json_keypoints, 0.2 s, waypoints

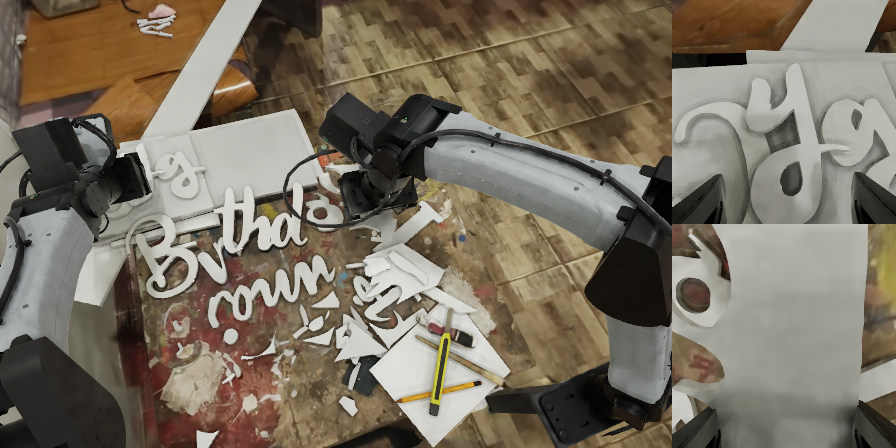R 400 -74 99, 18 3 -98, -11 -99 -5, 62. L 599 302 113, 70 -6 -71, -9 -100 -1, 62. Camera 131 88 695, 39 -15 -91, -35 -94 0
{"right": {"points": [377.9, -77.3, 216.6, 404.1, -33.2, 100.6, 395.2, -115.0, 96.7]}, "left": {"points": [515.6, 308.9, 198.5, 595.8, 261.0, 112.6, 603.1, 343.1, 113.1]}}

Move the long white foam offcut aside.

{"right": {"points": [423.8, -117.5, 194.2, 467.5, -89.6, 79.1, 441.9, -164.0, 78.2]}, "left": {"points": [515.7, 308.8, 198.6, 595.9, 261.6, 112.7, 603.0, 342.4, 113.2]}}
